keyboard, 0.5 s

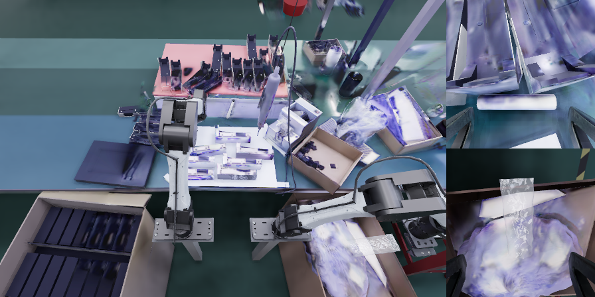R 646 834 178, 12 99 1, 9 0 -100, 98. L -203 815 638, -65 73 21, 32 1 95, 88. Camera 843, 1 84 54, 100 -1 0

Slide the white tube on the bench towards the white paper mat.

L> a2 f5 s2 k1 x1
